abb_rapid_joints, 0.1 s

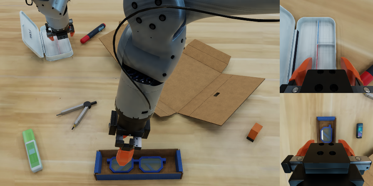R joints 64 132 -115 63 6 -28, 203 68 85, -1 21 -98, 100 4 0, 55. L joints -13 152 -133 40 22 -32, 686 330 19, 54 24 -81, 40 -91 0, 57. Camera -62 19 521, 69 4 -72, 4 -100 -1
T_ROB_R: MoveAbsJ [64.3,132.0,-115.2,62.6,5.5,-27.7], vmax, fine, tool0;
T_ROB_R: g_MoveTo 54.5;
T_ROB_L: MoveAbsJ [-13.1,152.1,-132.8,40.2,21.6,-31.9], vmax, fine, tool0;
T_ROB_L: g_MoveTo 57.3;

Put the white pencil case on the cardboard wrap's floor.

T_ROB_R: g_MoveTo 55.9;
T_ROB_L: MoveAbsJ [-13.0,151.9,-131.8,39.3,21.5,-31.8], vmax, fine, tool0;
T_ROB_L: g_MoveTo 15.4;
